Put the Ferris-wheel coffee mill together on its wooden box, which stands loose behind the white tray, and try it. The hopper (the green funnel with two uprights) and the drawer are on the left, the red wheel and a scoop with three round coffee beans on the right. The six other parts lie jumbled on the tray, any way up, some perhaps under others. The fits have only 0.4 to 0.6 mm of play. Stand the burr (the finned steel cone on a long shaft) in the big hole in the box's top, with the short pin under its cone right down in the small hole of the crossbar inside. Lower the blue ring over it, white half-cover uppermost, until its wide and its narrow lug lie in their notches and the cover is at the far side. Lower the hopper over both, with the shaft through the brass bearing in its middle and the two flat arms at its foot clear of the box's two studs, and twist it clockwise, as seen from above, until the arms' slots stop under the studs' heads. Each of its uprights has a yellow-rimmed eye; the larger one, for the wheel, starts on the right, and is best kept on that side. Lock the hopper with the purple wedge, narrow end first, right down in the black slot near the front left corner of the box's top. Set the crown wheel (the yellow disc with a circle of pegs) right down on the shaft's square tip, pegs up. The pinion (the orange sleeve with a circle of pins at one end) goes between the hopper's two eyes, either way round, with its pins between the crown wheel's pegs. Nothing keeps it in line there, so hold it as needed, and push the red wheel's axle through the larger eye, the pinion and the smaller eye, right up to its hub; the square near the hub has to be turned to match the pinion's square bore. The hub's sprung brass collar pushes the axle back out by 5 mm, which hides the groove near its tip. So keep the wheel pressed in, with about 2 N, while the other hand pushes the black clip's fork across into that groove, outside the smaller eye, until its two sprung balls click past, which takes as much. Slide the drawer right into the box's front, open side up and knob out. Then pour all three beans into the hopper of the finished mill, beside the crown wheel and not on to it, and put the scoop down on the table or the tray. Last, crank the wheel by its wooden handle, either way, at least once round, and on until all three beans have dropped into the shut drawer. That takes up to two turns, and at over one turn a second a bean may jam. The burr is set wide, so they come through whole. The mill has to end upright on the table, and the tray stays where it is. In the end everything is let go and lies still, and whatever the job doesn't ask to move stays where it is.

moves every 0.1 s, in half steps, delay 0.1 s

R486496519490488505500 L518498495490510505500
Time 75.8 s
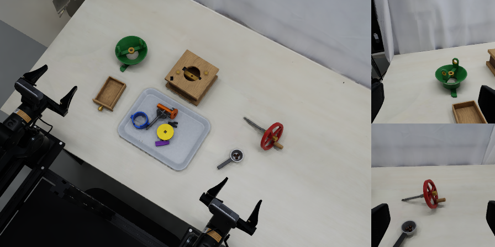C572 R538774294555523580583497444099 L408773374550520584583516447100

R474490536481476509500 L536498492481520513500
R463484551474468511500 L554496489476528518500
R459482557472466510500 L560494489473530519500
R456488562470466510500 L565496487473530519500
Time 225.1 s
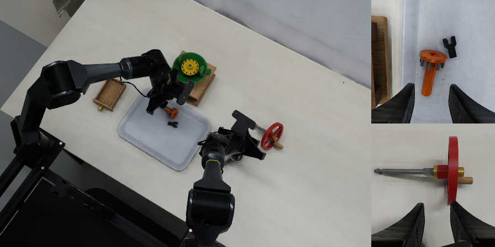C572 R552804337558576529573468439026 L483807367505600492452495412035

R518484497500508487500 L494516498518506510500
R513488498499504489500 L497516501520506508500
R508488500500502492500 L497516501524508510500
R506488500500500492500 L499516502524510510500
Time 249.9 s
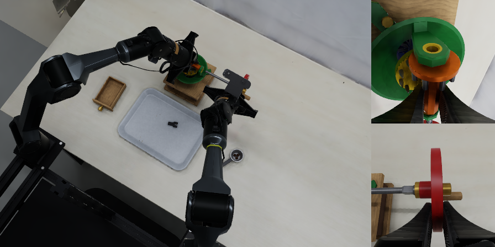C572 R537782367531577556587500452010 L505789394546588514544464582015

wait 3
R499500502492500504490 L501500498494500506490
R498498506485502508490 L501498498488500511490
R497498503482500509490 L501496498486500510490
R499502497482502509490 L498496499487500509490
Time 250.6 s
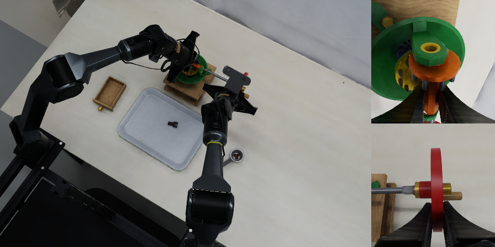C572 R536781369529579554588500452010 L506789394543589511545467583015

R499506496487502507490 L498496499492498506490
R499506496492502504490 L499496497
R494506498 L499494497
R491504501 L500494500
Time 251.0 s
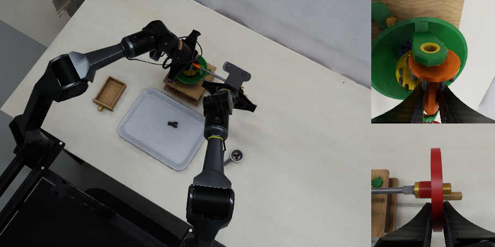C572 R535781369527583550588500452010 L506789394541591508546472584015

R489504503 L500494500
R486504504 L500494500
R486502504 L500494500
R488500505 L500494500
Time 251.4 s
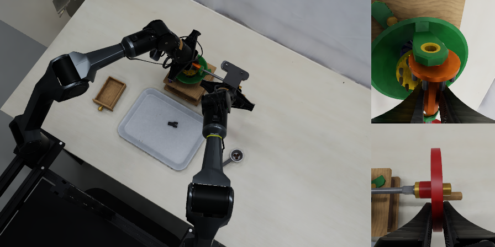C572 R533781370526583549588500452010 L506789394540591507546473585015

R489500503 L501496498
R488500505 L501496498
R487498507 L503496499
R483498507 L500496500
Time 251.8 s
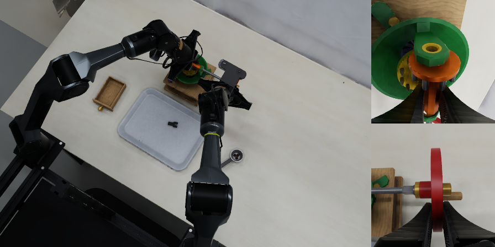C572 R531782371526583549588501452010 L505789394540591507546474585015

R486498506 L501496498
R488498505 L503496499
R488498505
R486498504
